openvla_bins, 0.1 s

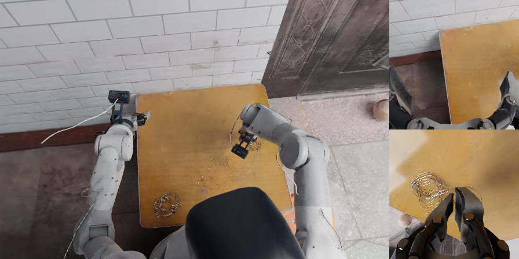R 240 50 1338, 1 41 91, -83 -51 24, 1. L -232 -69 1064, 4 -51 86, 100 2 -3, 126. Camera 1300, -2 -40 -91

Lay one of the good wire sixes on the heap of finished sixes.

132 128 129 127 128 127 0 128 128 128 128 128 128 255
